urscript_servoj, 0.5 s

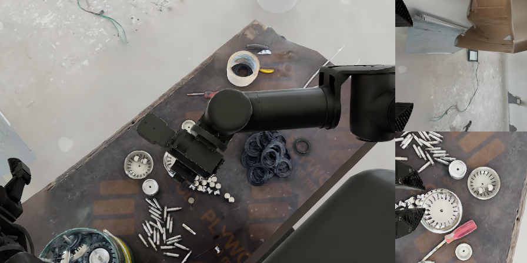R joints -19 -30 47 -103 -107 51 -79, 312 -81 136, 15 4 -99, 16 -99 -2, 27. L joints -11 10 -3 -103 7 53 -5, 593 230 249, 81 -12 -57, -15 -99 0, 105. Camera 165 29 995, 21 -23 -95, -73 -68 0
servoj([-0.3356, -0.5202, 0.8175, -1.7988, -1.8690, 0.8894, -1.3740]) # right
rq_move(190) # right
servoj([-0.1844, 0.1722, -0.0470, -1.8059, 0.1211, 0.9278, -0.0951]) # left
rq_move(0) # left

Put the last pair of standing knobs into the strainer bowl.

servoj([-0.1919, -0.5900, 0.8212, -1.8704, -1.8682, 0.7596, -1.3774]) # right
rq_move(187) # right
